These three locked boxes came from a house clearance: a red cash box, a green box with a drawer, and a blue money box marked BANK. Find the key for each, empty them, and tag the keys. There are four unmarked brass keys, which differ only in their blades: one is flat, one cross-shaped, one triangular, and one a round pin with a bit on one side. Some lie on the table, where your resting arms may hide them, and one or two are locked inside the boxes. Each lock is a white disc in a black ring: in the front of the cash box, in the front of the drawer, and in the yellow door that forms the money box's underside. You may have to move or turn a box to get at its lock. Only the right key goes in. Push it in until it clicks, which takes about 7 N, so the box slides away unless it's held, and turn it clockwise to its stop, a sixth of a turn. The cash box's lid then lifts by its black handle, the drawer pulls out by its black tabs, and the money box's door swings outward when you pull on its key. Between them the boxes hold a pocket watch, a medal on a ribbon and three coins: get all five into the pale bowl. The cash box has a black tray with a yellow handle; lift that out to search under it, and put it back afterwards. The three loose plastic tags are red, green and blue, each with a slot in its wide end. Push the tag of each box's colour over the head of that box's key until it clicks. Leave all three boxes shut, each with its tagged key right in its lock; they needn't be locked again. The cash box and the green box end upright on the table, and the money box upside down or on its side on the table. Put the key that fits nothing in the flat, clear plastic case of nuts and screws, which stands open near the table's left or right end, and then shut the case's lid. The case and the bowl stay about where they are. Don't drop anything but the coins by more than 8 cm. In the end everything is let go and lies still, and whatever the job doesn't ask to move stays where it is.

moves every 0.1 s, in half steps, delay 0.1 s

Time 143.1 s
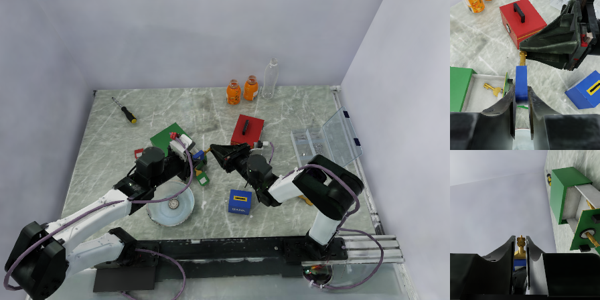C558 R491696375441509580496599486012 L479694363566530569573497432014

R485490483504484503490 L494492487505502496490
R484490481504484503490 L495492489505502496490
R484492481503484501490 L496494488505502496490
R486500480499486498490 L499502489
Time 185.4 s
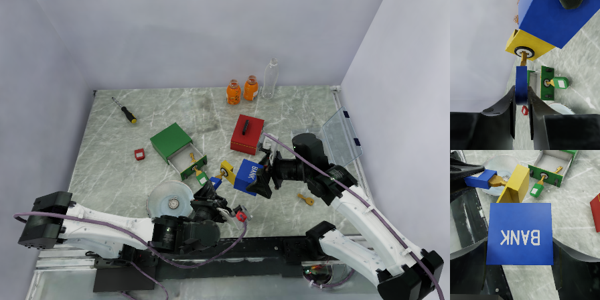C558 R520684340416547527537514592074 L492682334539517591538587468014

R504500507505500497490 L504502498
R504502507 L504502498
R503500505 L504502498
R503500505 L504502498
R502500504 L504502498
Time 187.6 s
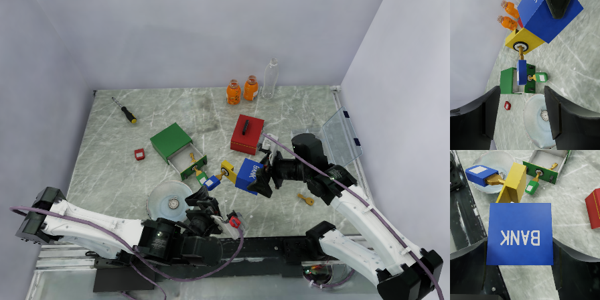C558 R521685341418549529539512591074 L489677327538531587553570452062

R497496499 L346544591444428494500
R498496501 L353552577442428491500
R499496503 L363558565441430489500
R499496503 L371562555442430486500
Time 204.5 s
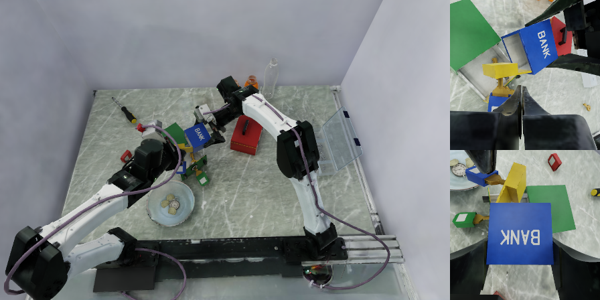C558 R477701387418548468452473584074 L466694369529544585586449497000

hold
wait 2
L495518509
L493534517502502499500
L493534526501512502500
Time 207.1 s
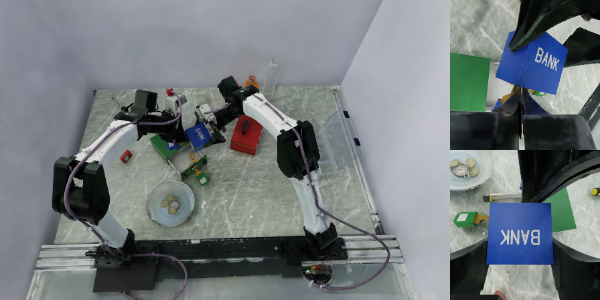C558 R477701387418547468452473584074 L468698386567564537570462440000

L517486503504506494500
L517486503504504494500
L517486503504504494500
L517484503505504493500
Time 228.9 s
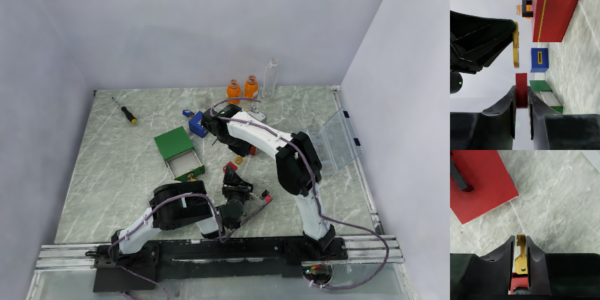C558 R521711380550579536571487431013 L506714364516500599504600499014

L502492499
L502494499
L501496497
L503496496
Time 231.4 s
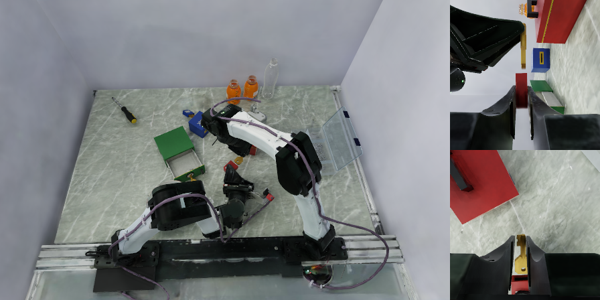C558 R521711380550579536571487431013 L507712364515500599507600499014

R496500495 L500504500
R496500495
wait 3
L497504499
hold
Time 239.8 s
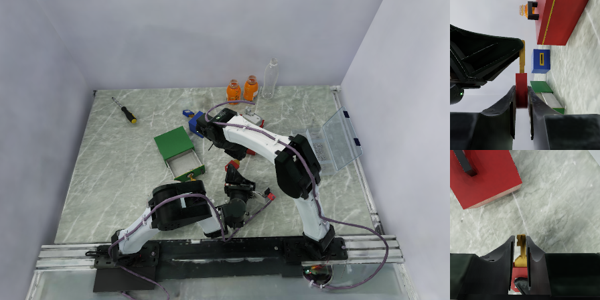C558 R517711377548578539575487435013 L508712364515499599508600499014

hold
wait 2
R500498500500500500520
R500498500500500500520
R500498500500500500518
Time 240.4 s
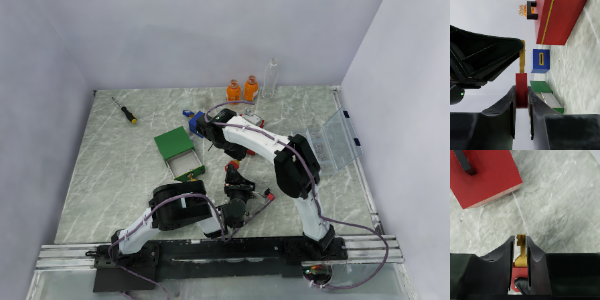C558 R515712375546580539575488436031 L509712364517499599508600499014

R513494509 L496500500
R520492513503504496500 L494500501
R519492511503504496500 L494502501
R518492509502504495500 L494502501
R522474514502502495500 L494500501
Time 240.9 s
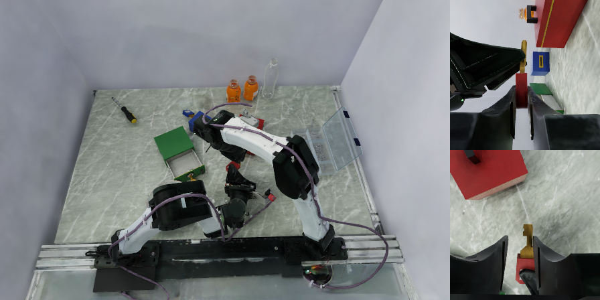C558 R514712375545580539576488436032 L509712364517499599508600499014

R524454517 L494500501
R525444528503496496500 L496502500
R527440536505488496500
R526456558505474496500
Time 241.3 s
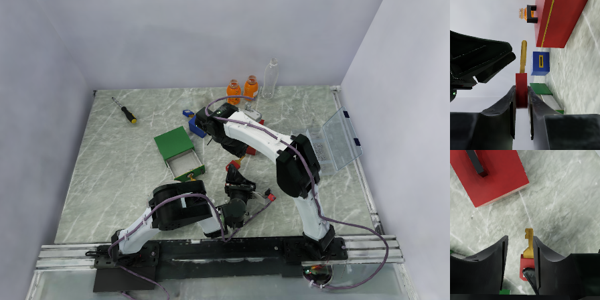C558 R516706380544581540575491435032 L509712364517499599508600499014

R523468578508460498500
R513478603515448504500 L496504497489500492490
R503486615520442508500 L495508494478502482490
R498494604521444510500 L491510487460506464490
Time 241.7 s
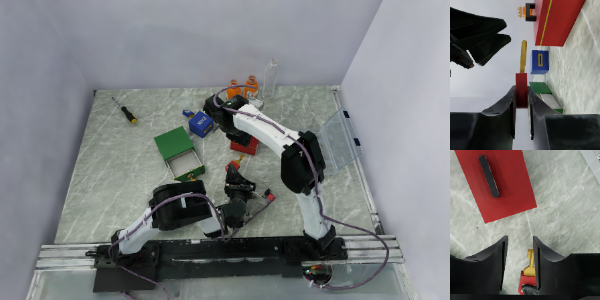C558 R520706391538580547585490448032 L508714364516503599507600496014

R486500594520448513500 L486504480447506446490
R480500572517456512500 L484510477434508434490
R477494558515464513500 L483530475426510432490
R477482538514474511500 L476556469420510437490
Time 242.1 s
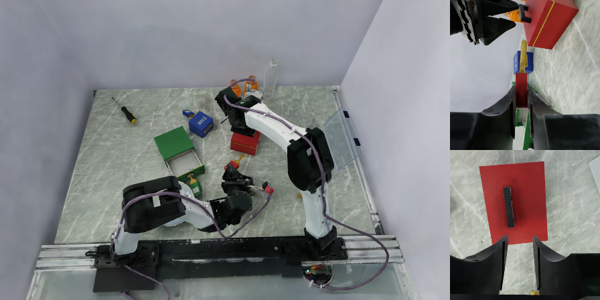C558 R521710402526579556594494465032 L507709363523519595536590473014

R480480523512482510500 L475568463416512439490
R486480512508488507500 L479566457414512438490
R491482504507492505500 L484554454416514434490
R492484502507494505500 L492542453418514433490
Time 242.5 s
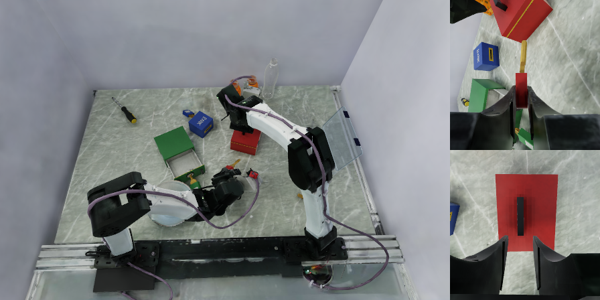C558 R519710405521578558595496471032 L502715361534544583556561444014

R493482504507496505500 L499534452423514433490
R494482501505496506500 L506528453430514439490
R495480503505498506500 L510522453439514443490
R496484502504498505500 L514514455451514455490
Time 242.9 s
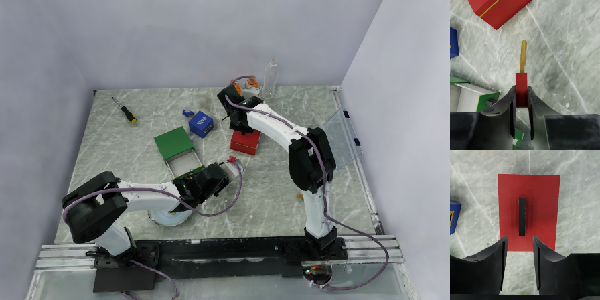C558 R519709405519578560596498472032 L499720359548556568567528431014

R500494500 L515504459462512463490
R502504499 L520494468475510472490
R501510497 L518490473485508478490
R502508499 L514490480490506485490
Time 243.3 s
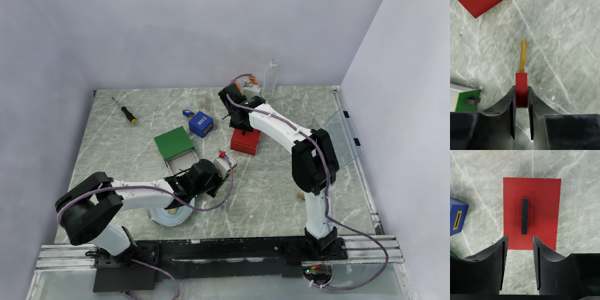C558 R518707405517577562596500473032 L499722356557559556567505426014

R502506499 L510490484495506489490
R502506499 L508488489497504490490
R502506499 L508488489497504490490
R502506499 L505488493498502492490
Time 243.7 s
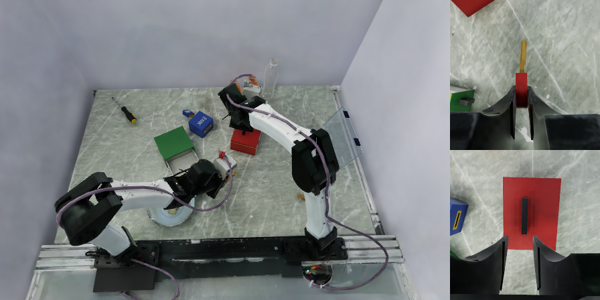C558 R518707405517577562596500473032 L500722354560559554566502425014

R502506499 L505492497499502494490
R502506499 L504494500
R502506499 L504498503
R502506499 L504498503
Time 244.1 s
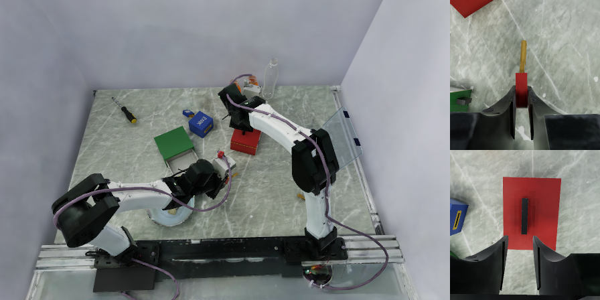C558 R518707405517577562596500473032 L500721353561559553566499425014

R502506499 L504496503
R502506499
R502506499
R502506499
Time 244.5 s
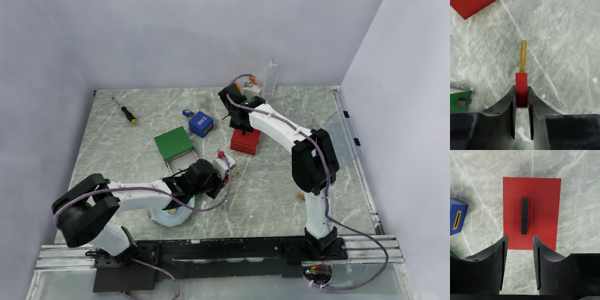C558 R519707405517577562596500473032 L500721353562558553566499425014

R505518511
R509532522
R514546533499502498500
R513554540
R507548537
R501536533
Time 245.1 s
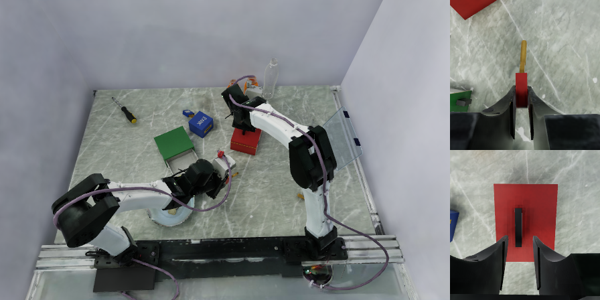C558 R522714410520578560596498470032 L500721353562558553566499425014

R494518523
R490506516
R490504512503498501468
R491504509503498501468
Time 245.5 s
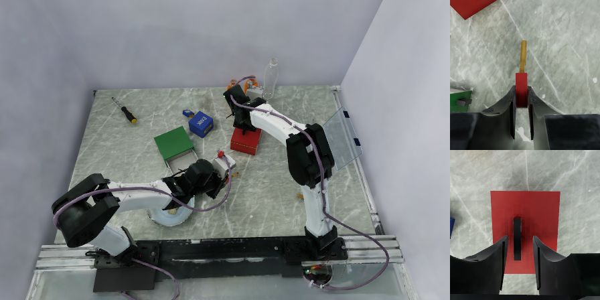C558 R523716412520577560596499471021 L500721353562558553566499425014

R491504509503498501480
R494504505502498499492
R494504505502498499491
R494504505502498499491
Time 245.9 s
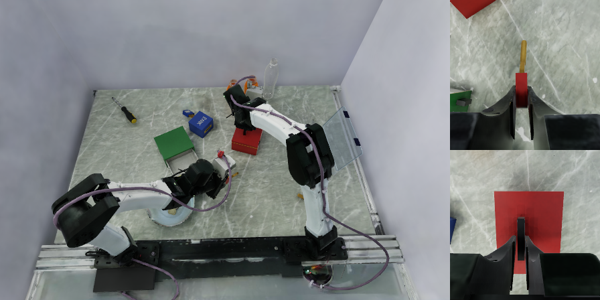C558 R522716412519577560596499471010 L500721353562558553566499425014

R494504505
R495504504
R496506493502488499491
R499508480500478500491
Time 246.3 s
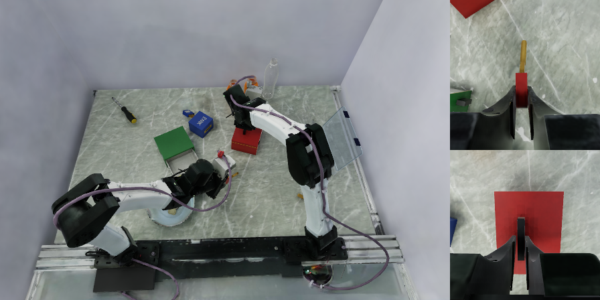C558 R522716413518577562596499472010 L500721353562558553566499425014

R501510462500462500491
R505510442495450498491
R507512423492434497491
R510512412488426495491
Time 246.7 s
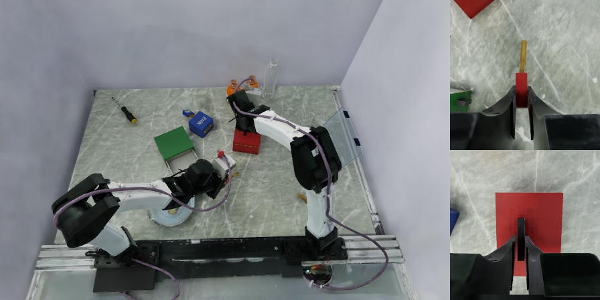C558 R522716410507573568599500490010 L500721353562558553566499425014

R511512405487420495491
R513514404486418494491
R511514401488416493491 L500514509502500504490
R510516399488414493491 L499526516501498506490
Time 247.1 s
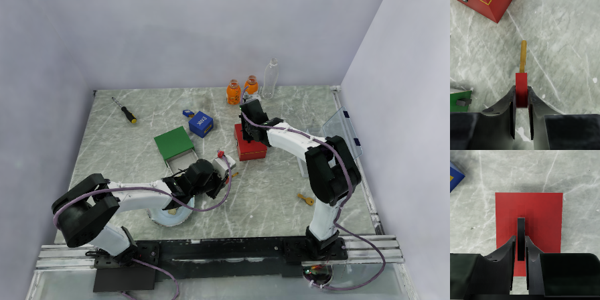C558 R523716401484573567597500524010 L500721353562558553566499425014

R510516402488420493491 L499536521502498508490
R510516406488424493491 L497534526502498508490
R508516416488438493491 L497514526504498505490
R509516422488448493491 L498498528507498501490
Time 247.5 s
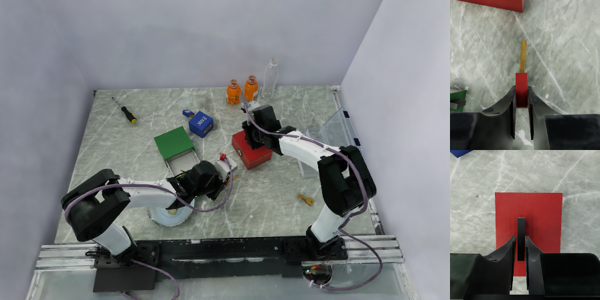C558 R524716393465573559585498553010 L499728354558563552566501425014

R508516436488464493491 L500490522508498498490
R510516444486476494491 L501492520505498497490
R513516449486484494491 L499494516
R515516453486490494491 L498496514
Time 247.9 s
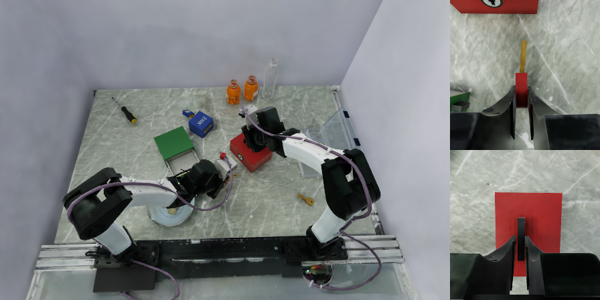C558 R523715390459572555578497563010 L500727355559561553566502425014

R517516454486492494491 L500496513
R517516454486494494491 L502496513
R516516456484494495491 L501496511
R515516466487498495491 L502498508
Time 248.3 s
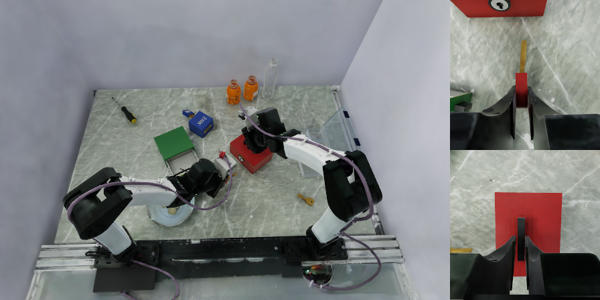C558 R524715388457573553576497565010 L499727357559561554566502425014

R510516475487498497491
R509514482490500498491
R506514486492502497491
R505514488492502497491
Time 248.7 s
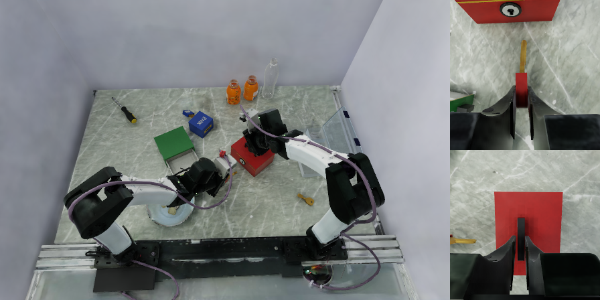C558 R524716386457574551575498567010 L500726357559560554566502425014

R505512491495502498491
R505512491495502498491
R505512493495502498491
R504512494495502498491
R504512494495502498491
R504510494
R504510494
R504510494
R504510494
R504510494
R504510494 L499504507502500499490
R504510494 L500510513504498498490
R504510494 L502508521
R504510494 L504504522
R504510494 L507498523
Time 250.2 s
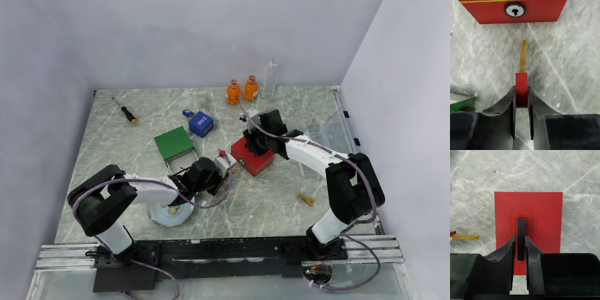C558 R524716386457575551575498567010 L499728360557561555568503426014

R504510494 L512492525
R504510494 L513494522
R504510494 L515498517
R504510494 L515500513
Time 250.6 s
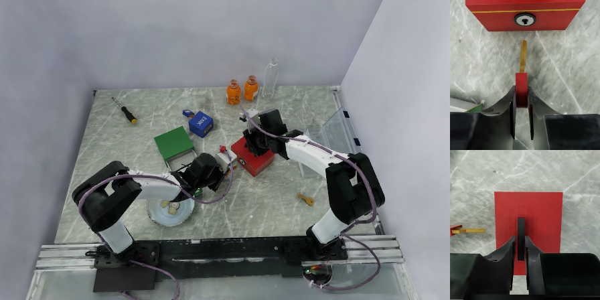C558 R524716386457575551575498567010 L500728364557559557569504428014

R504510494 L516500510
R504510494 L515500508
R504510494 L512498507
R504510494 L513500505
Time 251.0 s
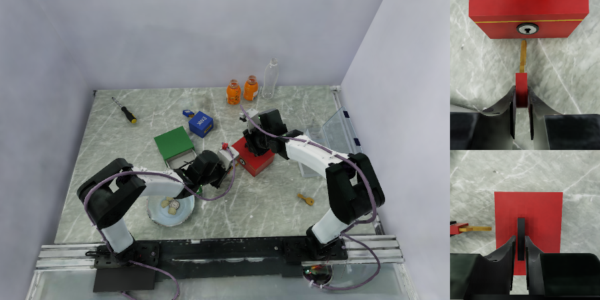C558 R524716386457575551575498567010 L502727367557559557569504427014

R504510494 L511502504
R504510494 L512504501
R504510494 L511504499
R504510494 L510504497
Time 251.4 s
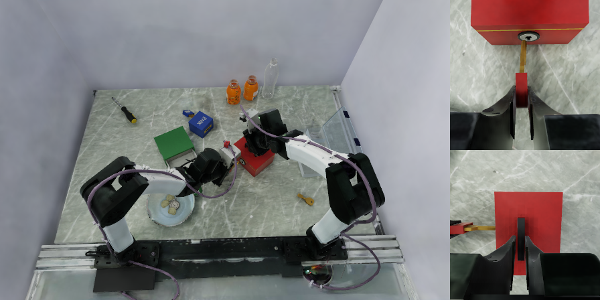C558 R524716386457575551575498567010 L504727368557558558569504427014

R504510494 L510504497
R504510494 L507504496
R504510494 L510502497
R504510494 L511498499
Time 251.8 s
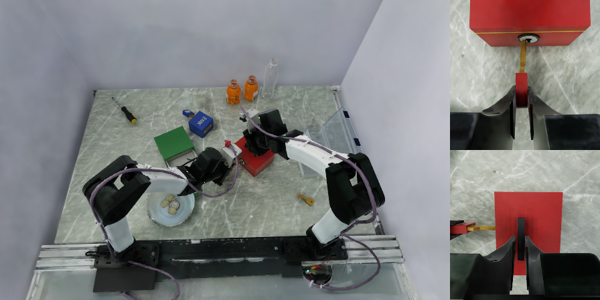C558 R524716386457575551575498567010 L504728369557559557569504427014

R504510494 L512494501
R504510494 L512490501
R504510494 L513486503
R504510494 L513486503
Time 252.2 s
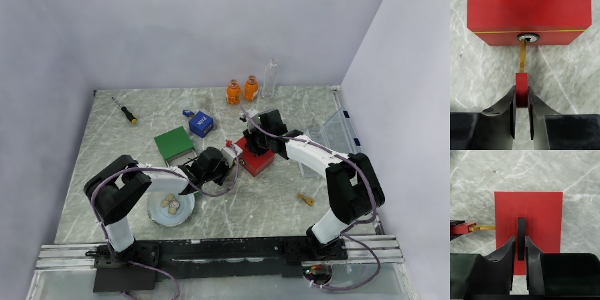C558 R524716386457575551575498567010 L504728369556560556568504427014

R504510494 L513484503
R504510494 L513484503502504495490
R504510494 L513484503502504495490
R504510494 L513484505502504495490
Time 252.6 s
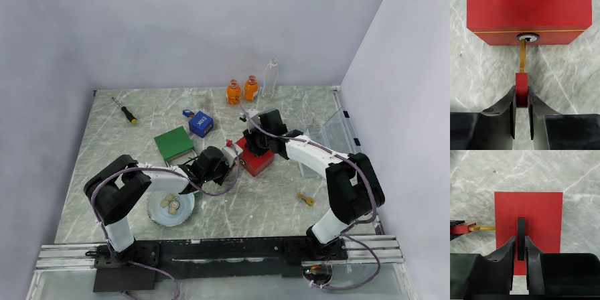C558 R524716386457575551575498566010 L504728369556561556568504427014

R504510494 L513484503502504495490
R504510494 L513484503502502495490
R504510494 L511484504502502495490
R504510494 L510486506504502494490
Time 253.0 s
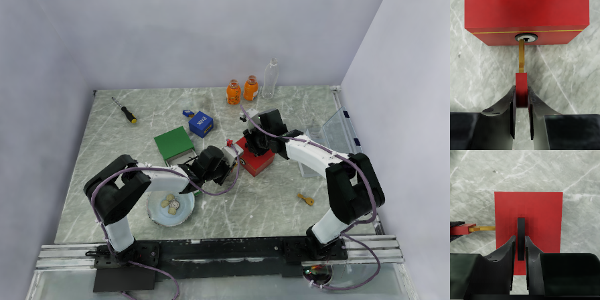C558 R525716386457575551575498566010 L505728368557561555567503426014

R503510492 L509486505
R503510492 L507486505
R503510492 L507488505
R503510492 L507488505
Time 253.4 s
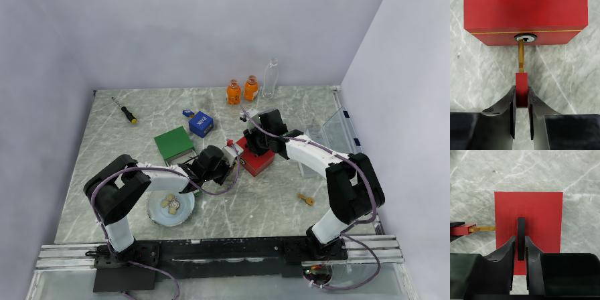C558 R525716386457575551575498566010 L505728368557561554567503426014

R501510493 L507488505
R501510493 L507488505
R501510493 L507488505
R501510493 L507488505
R501510493 L507488505
R501510493 L506490504
R499510494 L504492505
R499510494 L504494503
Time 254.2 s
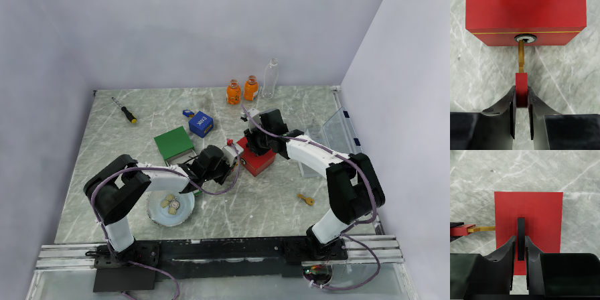C558 R526716386458575551576498565010 L506727369558560555567502426014

R496510493 L501494502
R496510493
R496510491
R496510491
R496510491 L496498497
R496510491 L490498494
R496510491 L484498486
R496510491 L478500477500502500490
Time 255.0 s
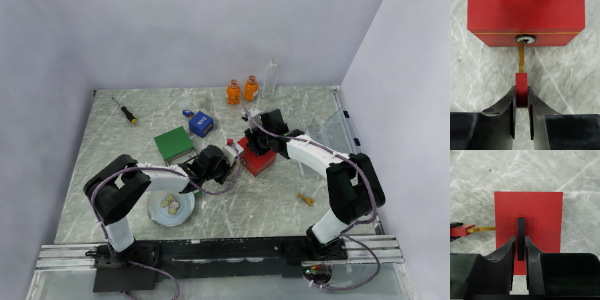C558 R526716386458575552576498565010 L506726369559559555567502426014

R496510491 L472504469
R494510492 L465514461495504504490
R494510492 L460530455490504512490
R494510492 L454552447484504517490
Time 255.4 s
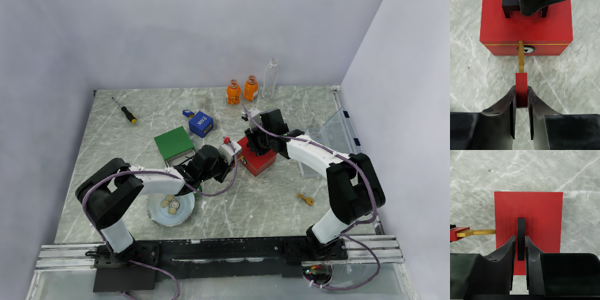C558 R526716386459575552577498564010 L507718369564549559567503425014

R494510492 L450570444479502521490
R494510492 L447582442475502526490
R494510492 L448588443474502528490
R494510492 L452586448474502528490
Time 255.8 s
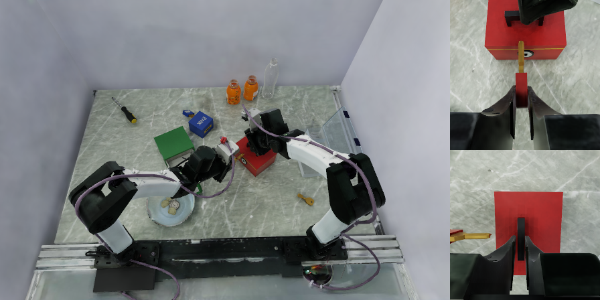C558 R526716386459575552577498564010 L506716369566546560566503425014

R494510492 L452586448474502528490
R494510492 L452588448474502528490
R494510492 L452588448474502528490
R494510492 L456582452476502528490
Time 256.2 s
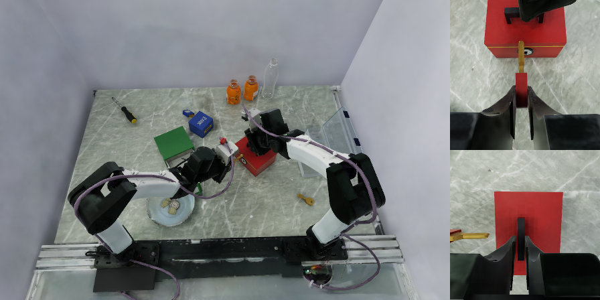C558 R526716386459575552577498564010 L504719367565548559566503425014

R494510492 L465564461478502524490
R494510492 L472548471483502520490
R494510492 L478540477486500516490
R494510492 L480532483488500512490
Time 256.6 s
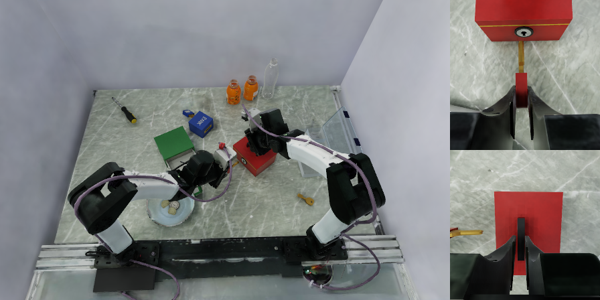C558 R526716386459575552577498564010 L501723364562555556566503425014

R494510492 L484526486489500510490
R494510492 L490518489493500508490
R494510492 L495510494
R494510492 L499504498
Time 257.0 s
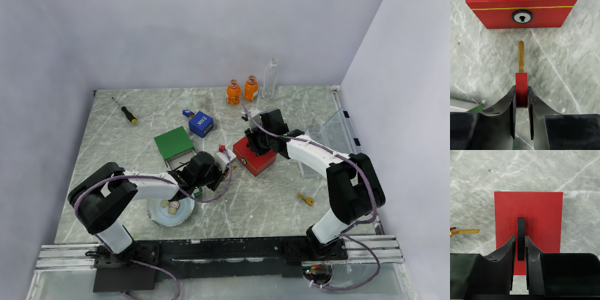C558 R526716386459575552577498564010 L499727362559560554566502425014

R494510492
R494510492 L504496503
R494510492 L504496505
R494510492 L504496505
R494510492 L504496505
R494510492 L504496505
R494510492 L504496505
R494510492 L503496505
R494510492 L503496505
R494510492 L505498506
R494510492 L508502507503502496490
R494510492 L513502514
R494510492 L520502517
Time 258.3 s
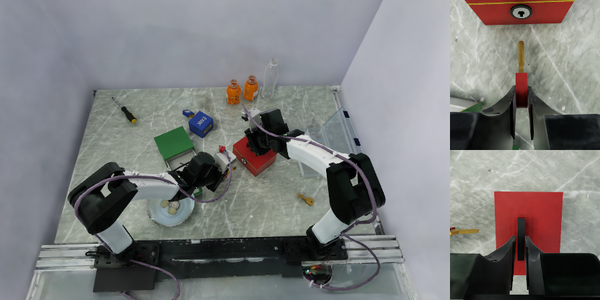C558 R526716386459575552577498564010 L500727362560560553565502424014

R494510492 L522500518
R494510492 L526492521
R494510492 L526490521
R494510492 L525492519
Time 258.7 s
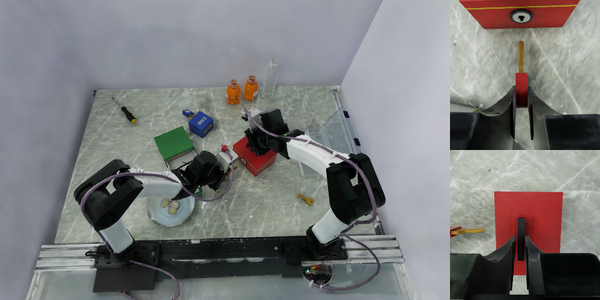C558 R526716386459575552577498564010 L502728364560560553565502424014

R494510492 L521496516
R494510492 L520496514
R494510492 L518496514
R494510492 L517498512
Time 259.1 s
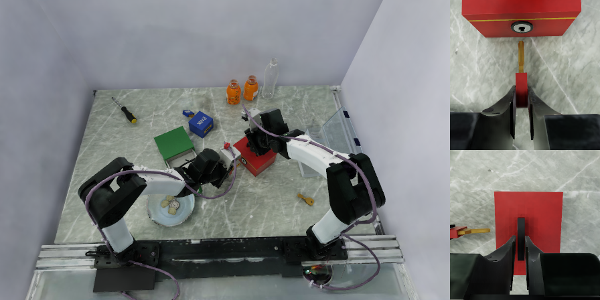C558 R526716386459575552577498564010 L504727366560559554565502424014

R494510492 L517500512
R494510492 L516500510
R494510492 L516500510
R494510492 L513500509
